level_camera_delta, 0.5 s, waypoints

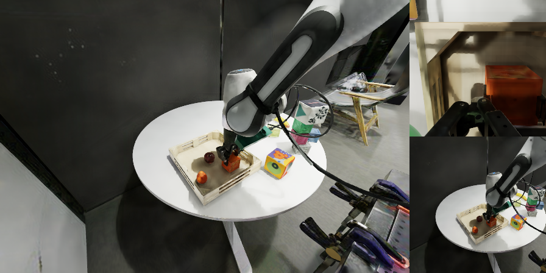R 92 431 445, -1 100 0, -84 -1 -54, 49. Camera 476, -2 57 82, 100 4 0

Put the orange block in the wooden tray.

R500502499500502499460
